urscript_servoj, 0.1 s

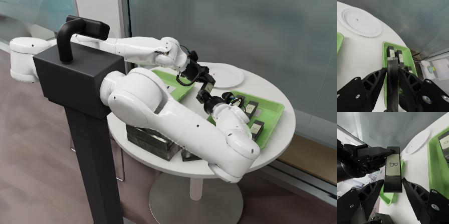R joints -75 -25 48 -94 106 15 23, 491 -170 166, 64 74 -21, 30 -50 -81, 41. L joints 17 -78 -6 -77 -130 9 46, 565 -159 191, 56 -46 -69, -13 -87 48, 22. Camera -537 -608 922, 69 41 -60, 50 -86 -1
servoj([-1.3039, -0.4302, 0.8449, -1.6479, 1.8583, 0.2539, 0.3985]) # right
rq_move(109) # right
servoj([0.2992, -1.3661, -0.0988, -1.3437, -2.2632, 0.1618, 0.7969]) # left
rq_move(176) # left

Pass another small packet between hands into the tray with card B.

servoj([-1.3021, -0.4310, 0.8436, -1.6475, 1.8581, 0.2540, 0.3981]) # right
rq_move(162) # right
rq_move(103) # left
